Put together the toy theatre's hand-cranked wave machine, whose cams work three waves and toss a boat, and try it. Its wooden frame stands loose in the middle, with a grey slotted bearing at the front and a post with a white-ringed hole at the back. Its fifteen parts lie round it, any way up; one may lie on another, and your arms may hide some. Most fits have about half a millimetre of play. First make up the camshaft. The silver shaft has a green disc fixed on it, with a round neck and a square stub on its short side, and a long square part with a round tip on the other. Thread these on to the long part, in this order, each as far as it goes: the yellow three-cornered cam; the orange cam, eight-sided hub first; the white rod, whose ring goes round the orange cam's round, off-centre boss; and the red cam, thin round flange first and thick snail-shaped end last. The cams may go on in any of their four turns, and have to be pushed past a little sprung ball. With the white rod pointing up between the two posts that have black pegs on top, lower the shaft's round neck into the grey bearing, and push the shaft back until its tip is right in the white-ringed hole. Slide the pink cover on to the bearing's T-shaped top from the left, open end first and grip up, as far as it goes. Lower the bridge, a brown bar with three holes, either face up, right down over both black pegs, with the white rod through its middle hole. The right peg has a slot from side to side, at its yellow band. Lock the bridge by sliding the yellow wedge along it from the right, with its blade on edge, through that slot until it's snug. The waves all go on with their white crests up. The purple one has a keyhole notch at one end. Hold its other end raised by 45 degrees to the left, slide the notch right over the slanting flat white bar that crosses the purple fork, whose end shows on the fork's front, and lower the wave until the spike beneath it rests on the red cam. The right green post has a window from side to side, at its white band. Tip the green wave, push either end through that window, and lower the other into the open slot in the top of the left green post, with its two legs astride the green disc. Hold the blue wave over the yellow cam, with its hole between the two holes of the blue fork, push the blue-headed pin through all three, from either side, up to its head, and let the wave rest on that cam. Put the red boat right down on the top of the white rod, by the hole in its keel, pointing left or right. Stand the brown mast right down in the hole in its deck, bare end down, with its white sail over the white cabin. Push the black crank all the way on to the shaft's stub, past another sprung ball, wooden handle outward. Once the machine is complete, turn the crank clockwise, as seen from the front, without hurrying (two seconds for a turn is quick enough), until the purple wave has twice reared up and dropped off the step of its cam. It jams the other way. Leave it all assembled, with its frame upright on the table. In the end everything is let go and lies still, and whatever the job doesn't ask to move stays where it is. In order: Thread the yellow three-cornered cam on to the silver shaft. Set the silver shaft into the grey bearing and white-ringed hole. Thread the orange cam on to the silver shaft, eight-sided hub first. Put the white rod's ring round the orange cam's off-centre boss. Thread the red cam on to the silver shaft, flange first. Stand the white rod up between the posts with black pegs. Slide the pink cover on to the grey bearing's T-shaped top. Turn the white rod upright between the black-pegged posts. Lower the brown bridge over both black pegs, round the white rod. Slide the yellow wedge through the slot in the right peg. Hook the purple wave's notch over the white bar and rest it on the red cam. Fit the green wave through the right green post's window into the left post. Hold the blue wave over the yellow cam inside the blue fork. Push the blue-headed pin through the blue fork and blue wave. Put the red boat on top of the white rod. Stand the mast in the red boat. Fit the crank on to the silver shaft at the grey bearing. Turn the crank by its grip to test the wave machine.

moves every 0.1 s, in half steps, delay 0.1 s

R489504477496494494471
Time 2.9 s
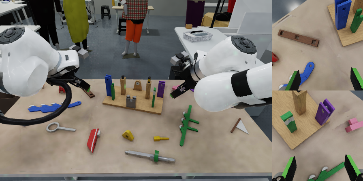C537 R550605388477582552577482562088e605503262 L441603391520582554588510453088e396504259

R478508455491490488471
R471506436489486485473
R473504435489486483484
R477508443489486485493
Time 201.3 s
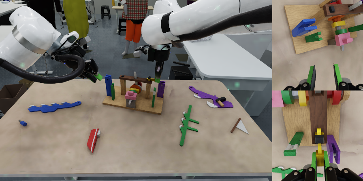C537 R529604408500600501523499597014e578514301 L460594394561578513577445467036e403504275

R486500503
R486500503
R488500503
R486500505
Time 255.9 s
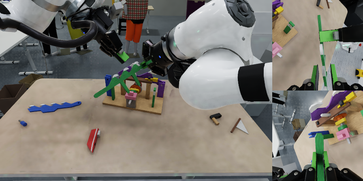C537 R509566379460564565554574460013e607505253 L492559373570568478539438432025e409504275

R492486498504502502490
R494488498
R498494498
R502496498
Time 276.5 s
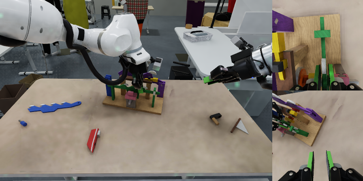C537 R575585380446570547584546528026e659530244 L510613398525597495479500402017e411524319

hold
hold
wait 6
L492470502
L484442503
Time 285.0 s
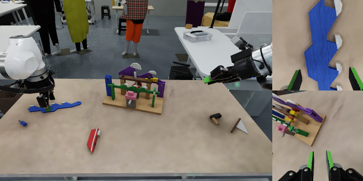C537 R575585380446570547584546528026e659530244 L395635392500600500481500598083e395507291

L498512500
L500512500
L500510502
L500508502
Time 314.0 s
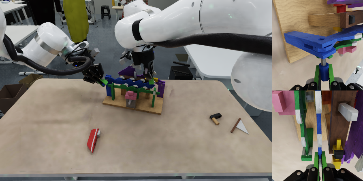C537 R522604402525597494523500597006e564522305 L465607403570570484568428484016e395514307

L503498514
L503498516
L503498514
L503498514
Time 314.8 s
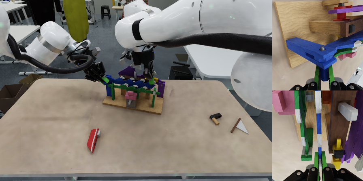C537 R522604402525596494523500597006e564522305 L466607407570570484568428484016e395516311

L501498512
L503498516
L505498520
L503498520
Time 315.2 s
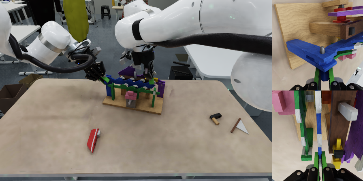C537 R522604402525597494523500597006e564522305 L466607409570570484568428484016e395517312

L500500500
L500500500500500500490
hold
hold
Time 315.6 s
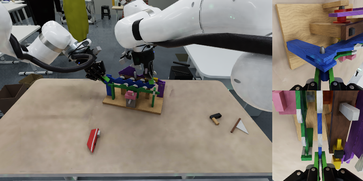C537 R522604403525597494523500597006e564522305 L466607410570570484568428484016e395518312

hold
hold
hold
hold
hold
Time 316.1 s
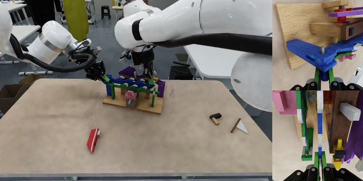C537 R522604402525597494523500597006e564522305 L466607410570570484568428484016e394518313

hold
R500500500500500500514 L500500500500500500514
R500500500500500500510 L500500500500500500510
R500500500500500500509 L500500500500500500510
hold
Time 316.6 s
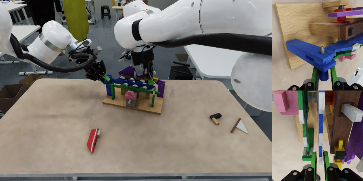C537 R522604402525597494522500598018e564522305 L467607410570570483568428484026e394518313

R504500502
hold
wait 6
R494474502 L480480505
R486448503 L460460508
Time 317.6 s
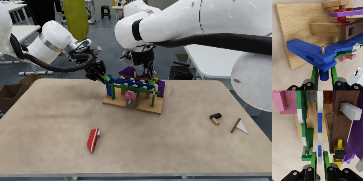C537 R522603402525597494522500597016e564522305 L466607410570570484568428484026e394517312

R480430499500492504500 L451460479497500510500
R480438497501486510500 L459476448493500520500
R486464495501488510500 L483492449495500518500
R490474491501486510528 L493506450497498516520
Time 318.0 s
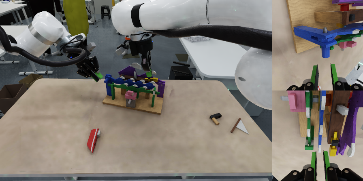C537 R518590402521598497516500599016e566520304 L458600403563576481574435486026e396513305

R489480489501482510528 L495522442495498520520
R485476487503480512525 L502528428495498524517
R495480490504486508516 L504510456499498516508
R492484492504486508506 L500514456497498516500
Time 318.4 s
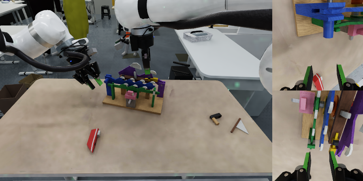C537 R516586401514599501504499600041e570516300 L458604393553582479582444488046e399509297

R489484489504482508500 L497524448495498520500
R485474485505480512500 L504526428495498526500
R495480488504486508500 L504510454499496516500
R493486490504486508500 L500514456499498514500
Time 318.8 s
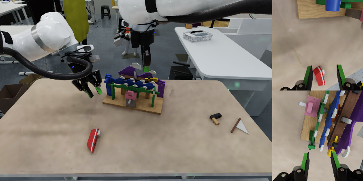C537 R513581399507600505492496600044e575513297 L458608382541588477589456490046e403507290

R487486489506482508500 L497522448497498518500
R483476483507480510500 L502526428497498526500
R495482486504488506500 L504510454501496516500
R495486490506488506500 L500514458499496516500
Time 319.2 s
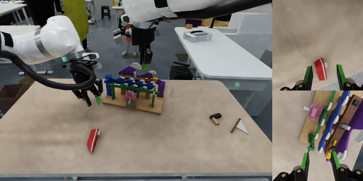C537 R511577396500600509481491598044e581509293 L459612369528593476595469492046e407505281

R486484491508482508500 L497522448497496518500
R485474483509478512500 L504526428499498524500
R495480486504486508500 L502510454501498516500
R495486490506488506500 L498514458501498516500
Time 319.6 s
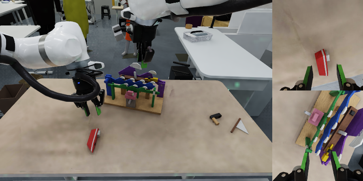C537 R509573394492599514470484594044e586507289 L459616358516596475598482494046e410505274

R487484489508482506500 L496522452497496520500
R483474483510478509500 L504526428499496524500
R495482488506488506500 L504510454501498516500
R489480487510484509500 L497524472501498510500e499500488
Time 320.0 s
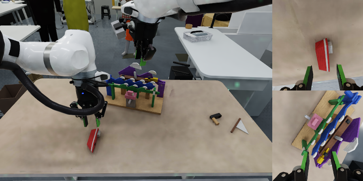C537 R506569392486598517460479589044e591506287 L459620348504596474600495496046e412505269

R481472483515474511500 L495544476500498508500
R477458473517468513500 L499540480
R483460473517470511500 L502510494
R479464479519470511500 L498490504
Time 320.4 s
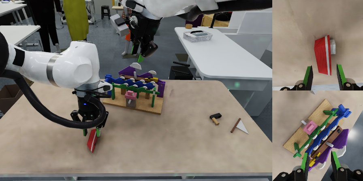C537 R502563388475594524446466577044e598504283 L459626344500597474600499496046e412505268

R477466477521470511500 L498496500
R481462477521472511500
R481462477522472509500
R489480485514484505500
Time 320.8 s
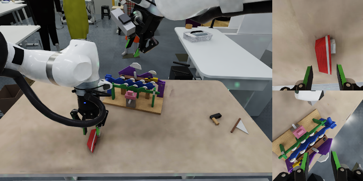C537 R497554384461586532433449555044e607503279 L459626344500597474600500497046e412505268

R489482487512486505500
R489478489516484505500
R487474483516484507500
R497488490508492502500
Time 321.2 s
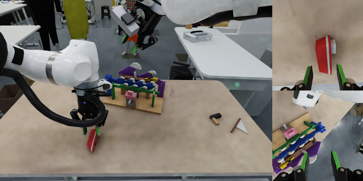C537 R494550381455582535430443544044e610503277 L459626344500597474600499497046e412505268

R494490496506492502500
R492488496508492502500
R492486492508492504500
R497488490508492502500
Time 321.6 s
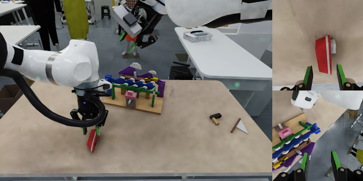C537 R493547380451579537429439536044e613504277 L459626344500597474600499497046e412505268

R494488492508492502500
R494488494508492502500
R496492494506494502500
R500496496
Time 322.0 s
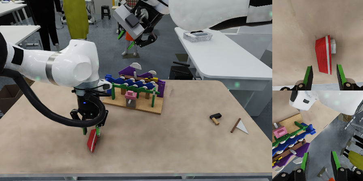C537 R492545379448576539428437529044e615504276 L459626344500597474600499497046e412505268

hold
hold
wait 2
L500518496
L500532492
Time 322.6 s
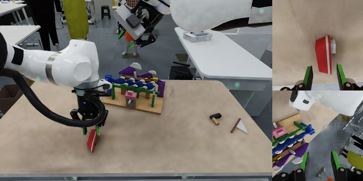C537 R492545378448576539428436528044e615504276 L459626344500597474600499497046e412505268

L500534492
L502526494
L502518496
L502520496
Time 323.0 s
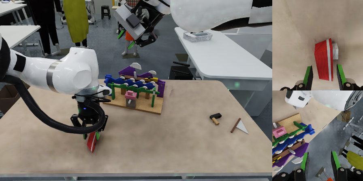C537 R492545378448576539428436528044e615504276 L459631342500597474600499497046e412505270

L502518498
L502516498
L500512498
L500512498
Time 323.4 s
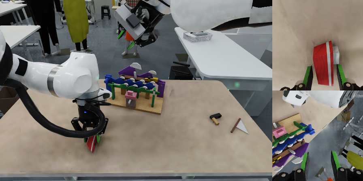C537 R492545378448576539428436528044e615504276 L459635341500597474600499497046e412505271

L500512500
L502510500
L502506500
L500500502500500502460
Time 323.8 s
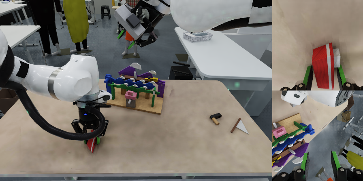C537 R492545378448576539428436528044e615504276 L459636341500597474600499497046e412505272

L500500502500500502460
L500500502500500502460
L502500500498500500467
L502500500498500500472
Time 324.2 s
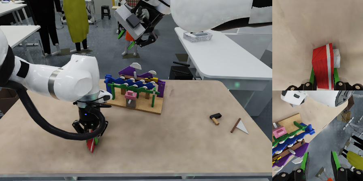C537 R492545378448576539428436528044e615504276 L459636341500597474600499497029e412505272

L500500500500500500472
L500502500500500500472
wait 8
L500474500
L500448500
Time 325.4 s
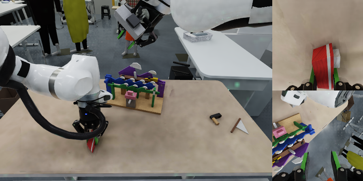C537 R492545378448576539428436528044e615504276 L459636341500596474600499497029e412505272

L503422510498512492490
L507420516497522482490
L505454512495514486490
L507458516495516484490
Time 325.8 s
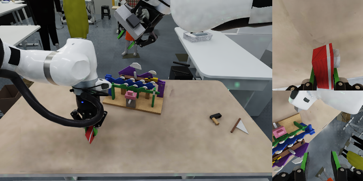C537 R492545378448576539428436528044e615504276 L459623343504596472599493489029e412505266

L515446523497526480490
L511452523497516484490
L507454520497516484490
L513452523497524478490
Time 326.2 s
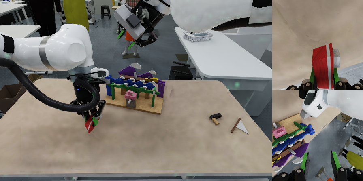C537 R492545378448576539428436528044e615504276 L461615348511594469594480474029e410504268

L511454523497514484490
L507452522497516484490
L515450525501524478490
L509452520501516484490
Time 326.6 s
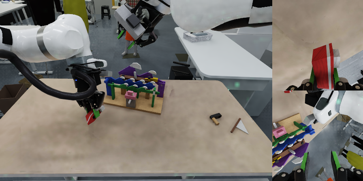C537 R492545378448576539428436528044e615504276 L463605353520592467586467461029e409504271

L507452520499516484490
L513452523499524478490
L511454523499514482490
L507452522501516484490
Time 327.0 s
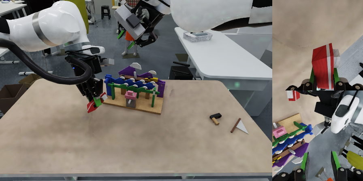C537 R492545378448576539428436528044e615504276 L464596358527589463576457452029e408504275

L515448521503522478490
L511452521501514484490
L505454522501516482490
L511448525505524476490
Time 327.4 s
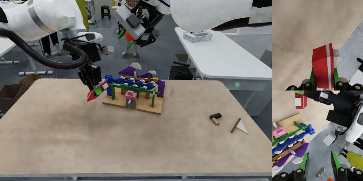C537 R492545378448576539428436528044e615504276 L465589362533587462565450443029e407505278

L509452520503514482490
L505452522503514484490
L515450523505520476490
L511452519503514482490
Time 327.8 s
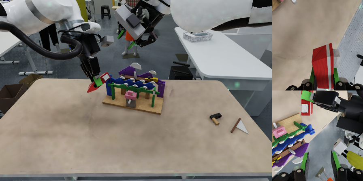C537 R492545378448576539428436528044e615504276 L468579368541582460547444432029e405505283

L503452520503514482490
L511450521507520478490
L511452521505514482490
R480500495 L503460516503512486490
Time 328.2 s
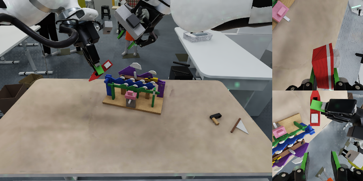C537 R492545378448576539428436528044e615504276 L469571372546578459534441427029e404506287

R467502488 L507466514505512484490
R460504490 L507460516505512484490
R474504499 L503470510503508490490
R486506505 L504486500
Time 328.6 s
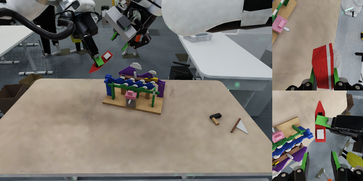C537 R486546376448576538428436528044e612503277 L469566375550575457523441423029e403507291

R486508505 L504492496
R484512507 L502494496
R484510507 L502494496
R488508507 L502494496
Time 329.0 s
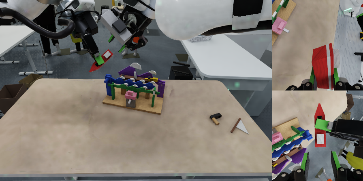C537 R484548377448576539428436528044e610503277 L470565376551574457522440423029e403508292

R488508507 L502494496
R486510507 L500496498
R490506505
R494500504
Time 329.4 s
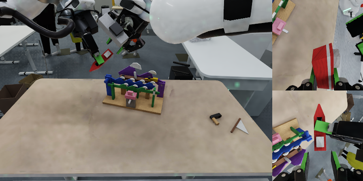C537 R482549378448576539428436528044e608503278 L470564375551574457522440423029e403507292

hold
hold
hold
hold
R490516507
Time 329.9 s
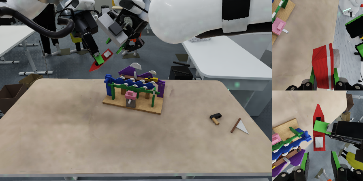C537 R482549378448576539428436528044e607503279 L470564375551574457522440423029e403507292

R481526513
R479526515
R483516511
R492510508
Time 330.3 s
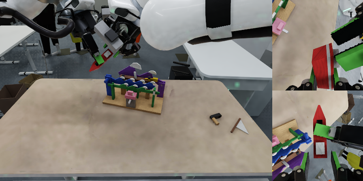C537 R479554380448576539428436528044e603503280 L470564375551574457522440423029e403507292

R492512508
R490512507
R490510507
R492506506
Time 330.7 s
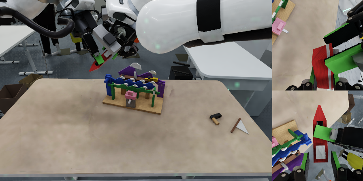C537 R477556381448576539428436528044e601503281 L470564375551574457521440423029e403507292

R492508506
R492508506
R494506504
R498500502
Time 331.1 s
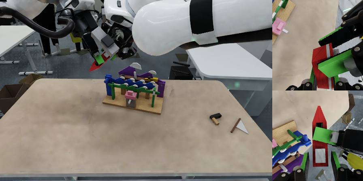C537 R476558382448576539428436528044e599504281 L470564375551574457521440423029e403507292

R500498500500502502460
R500498500500502502460
R500500500500500500460
R502500500500500500469
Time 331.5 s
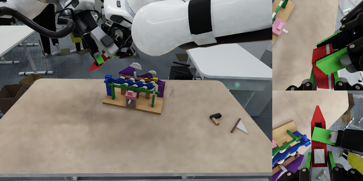C537 R476558382448576539429436529029e599504281 L470564375551574457522440423029e403507292

R500500500500500500474
R500500500500500500474
R500500500500500500474
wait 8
L500500500500500500514
L500500500500500500512
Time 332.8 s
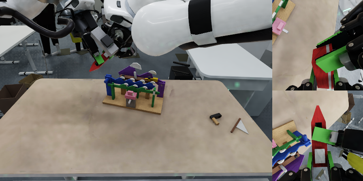C537 R476558382448576539429436529027e599504281 L470564375551574457522440423029e403507292

L500500500500500500512
L500500502500500500505
hold
hold
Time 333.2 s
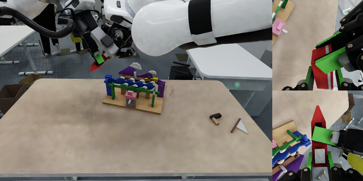C537 R476558382448576539429436529027e599504281 L470564375551574457521440423041e403508292

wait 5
L485480511
L471458525
L451446528500494502500
L445454521500490504500
L447460513502490502500
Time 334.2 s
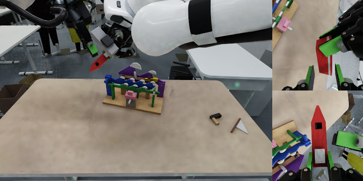C537 R476558382448576539429436529027e599504281 L461555380552575459525441424041e401508293

R510506509494508502490 L442470501502486504500
R517512517486514505490 L434480493502480504500
R521516521482516505490 L431488484502478504500
R509510512488510503490 L461492488502488502500
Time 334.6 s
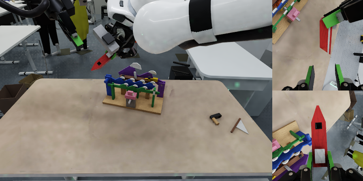C537 R479560385448577537434437540027e599504282 L448550380554577467537443427041e400506288

R509510512490510501490 L462502492502488502500
R513514517486516503490 L450510491502482502500
R521518525482518503490 L425510488504476502500
R509508514488510501490 L457502486504486500500
